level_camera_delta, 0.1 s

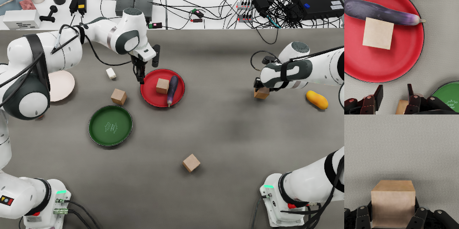R 508 991 570, -1 100 1, 98 1 -19, 59. L -131 916 587, 1 98 -22, -3 -22 -98, 44. Camera 1053, 2 92 39, 100 -2 0

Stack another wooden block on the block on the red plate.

R413462496499501498460 L407498459476474499499
